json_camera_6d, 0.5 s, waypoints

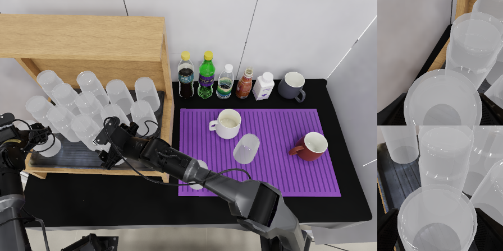R -236 47 696, -74 -9 66, 46 -79 41, 66. L -463 18 695, -33 -31 89, 90 -39 20, 60. Camera 865, -1 -46 -89
{"right": {"position": [-0.236, 0.047, 0.696], "rotation": [-0.490, -0.607, -0.626, 0.456, -0.791, 0.409], "gripper": 0.066}, "left": {"position": [-0.463, 0.018, 0.695], "rotation": [-0.288, -0.869, -0.403, 0.899, -0.390, 0.198], "gripper": 0.060}}

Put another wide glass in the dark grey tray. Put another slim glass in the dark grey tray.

{"right": {"position": [-0.237, 0.048, 0.700], "rotation": [-0.495, -0.607, -0.622, 0.457, -0.791, 0.408], "gripper": 0.030}, "left": {"position": [-0.463, 0.019, 0.696], "rotation": [-0.290, -0.869, -0.400, 0.899, -0.391, 0.198], "gripper": 0.024}}
